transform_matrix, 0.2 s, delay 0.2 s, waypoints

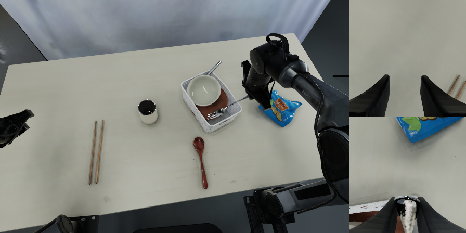R 327 -307 160, 16 -21 -96, -98 -16 -12, 18. L 288 410 184, 48 10 -87, 49 -86 17, 30. Camera -8 -2 718, 46 -6 -89, -14 -99 0
right matrix: 0.125 -0.980 0.157 0.327 -0.964 -0.157 -0.214 -0.307 0.234 -0.124 -0.964 0.160; gripper: 0.018
left matrix: 0.727 0.490 0.480 0.288 0.508 -0.855 0.104 0.410 0.462 0.168 -0.871 0.184; gripper: 0.030

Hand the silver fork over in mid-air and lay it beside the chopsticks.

right matrix: 0.139 -0.963 0.232 0.326 -0.984 -0.161 -0.077 -0.315 0.112 -0.218 -0.970 0.212; gripper: 0.000
left matrix: 0.726 0.492 0.480 0.288 0.511 -0.853 0.102 0.411 0.460 0.171 -0.871 0.185
